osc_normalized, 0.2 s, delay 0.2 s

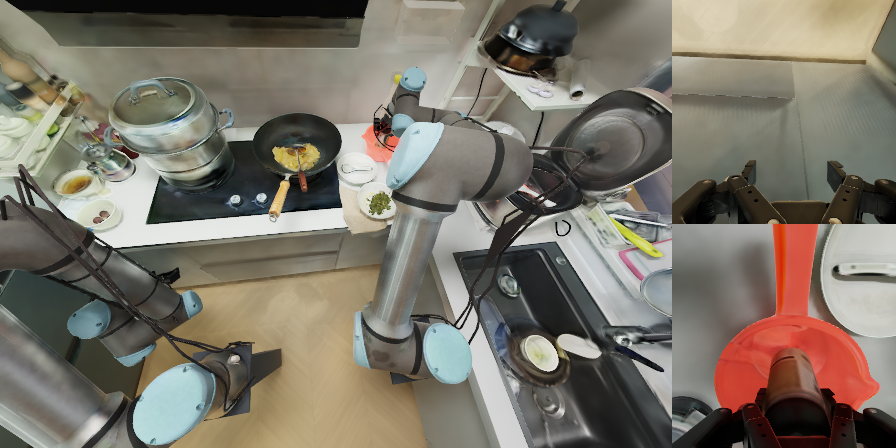R 828 -373 109, 34 -3 -94, 10 100 0, 58. L 367 544 -83, 61 2 -79, -3 100 -1, 77. Camera 67 -3 773, 45 -12 -89, -14 -99 7

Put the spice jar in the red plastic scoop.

[0.000, 0.000, 0.000, -0.001, -0.004, 0.000, -0.74, 0.000, 0.000, 0.000, 0.000, 0.000, 0.000, -0.77]
